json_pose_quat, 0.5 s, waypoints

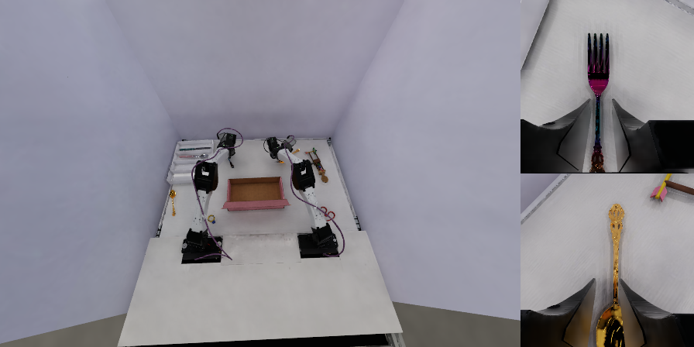R 588 -212 34, 57 -68 -47, -78 -62 -6, 26. L 602 216 33, 66 32 -68, 44 -90 2, 23. Camera -167 16 957, 54 -3 -84, -3 -100 1
{"right": {"position": [0.588, -0.212, 0.034], "rotation": [0.202, 0.763, -0.388, 0.475], "gripper": 0.026}, "left": {"position": [0.602, 0.216, 0.033], "rotation": [0.084, -0.891, -0.212, -0.393], "gripper": 0.023}}

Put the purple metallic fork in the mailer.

{"right": {"position": [0.581, -0.218, 0.025], "rotation": [0.216, 0.766, -0.385, 0.467], "gripper": 0.025}, "left": {"position": [0.596, 0.218, 0.024], "rotation": [0.094, -0.898, -0.201, -0.381], "gripper": 0.022}}
